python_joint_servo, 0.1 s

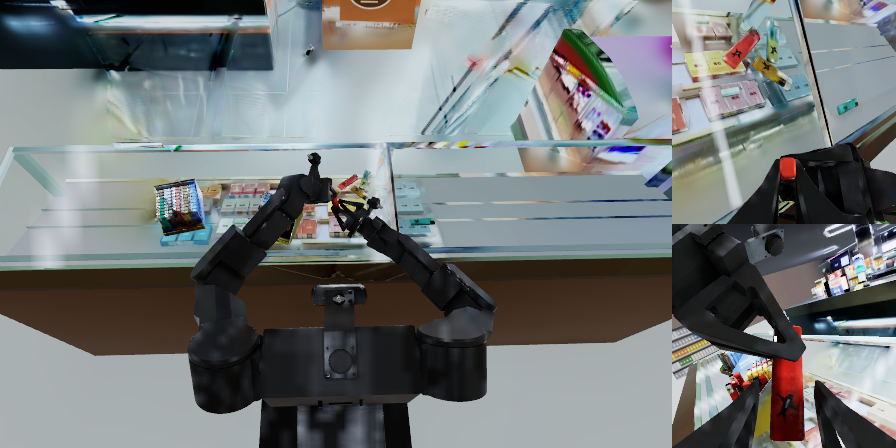R joints -32 24 51 -75 -59 22 -10, 515 -17 125, 60 78 17, 77 -51 -37, 41. L joints 49 -15 -47 86 71 33 -65, 539 -1 150, 31 -59 -74, -27 -80 53, 9. Camera -146 20 1181, 49 -2 -87, -3 -100 1
right.servo_j([-0.552, 0.424, 0.885, -1.315, -1.038, 0.385, -0.181])
right.gripper.move(0.041)
left.servo_j([0.856, -0.266, -0.820, 1.496, 1.238, 0.585, -1.132])
left.gripper.move(0.009)

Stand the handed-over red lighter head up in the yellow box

right.servo_j([-0.531, 0.452, 0.881, -1.348, -1.051, 0.376, -0.183])
right.gripper.move(0.042)
left.servo_j([0.867, -0.282, -0.815, 1.504, 1.236, 0.580, -1.142])
left.gripper.move(0.000)
